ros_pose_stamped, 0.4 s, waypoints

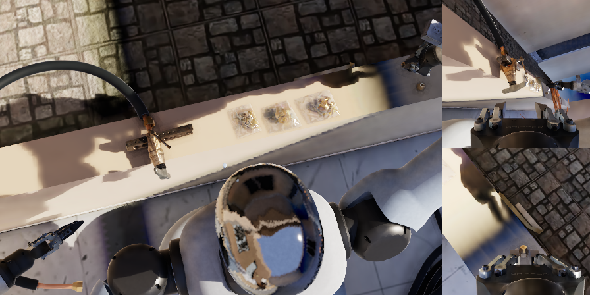R 368 -509 37, 21 16 -97, 78 -62 7, 17. L 151 365 139, 40 -85 -34, -14 -43 89, 49. Camera -1 67 1396, 19 -5 -98, -23 -97 0
right_pose: {position: {x: 0.3681, y: -0.5094, z: 0.0366}, orientation: {x: -0.891, y: -0.436, z: -0.129, w: 0.025}}
right_gripper: {position: 0.0169}
left_pose: {position: {x: 0.1506, y: 0.3650, z: 0.1392}, orientation: {x: 0.818, y: 0.054, z: 0.210, w: 0.533}}
left_gripper: {position: 0.0493}

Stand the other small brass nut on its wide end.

right_pose: {position: {x: 0.3702, y: -0.5197, z: 0.0348}, orientation: {x: -0.881, y: -0.383, z: -0.263, w: 0.085}}
right_gripper: {position: 0.0031}
left_pose: {position: {x: 0.1507, y: 0.3648, z: 0.1391}, orientation: {x: 0.818, y: 0.054, z: 0.209, w: 0.533}}
left_gripper: {position: 0.0498}
